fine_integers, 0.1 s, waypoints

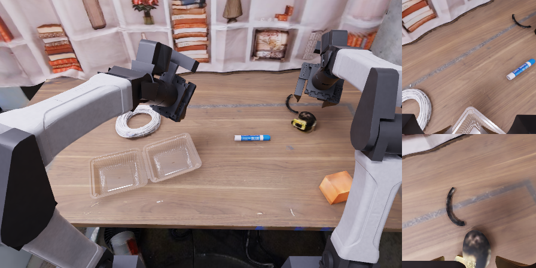R 500 -320 110, 59 -16 -79, -32 -95 -5, 74. L 379 98 175, 67 -33 -67, -53 -84 -12, 40. Camera -132 16 638, 68 2 -73, 1 -100 -2
50003,-32000,11020,28706,-4982,9949,7400,37945,9762,17521,26346,-8431,12204,4046

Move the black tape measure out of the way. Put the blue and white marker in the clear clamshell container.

51521,-33263,7541,28633,-6071,8647,7400,39831,4278,15584,24769,-11249,11749,4056
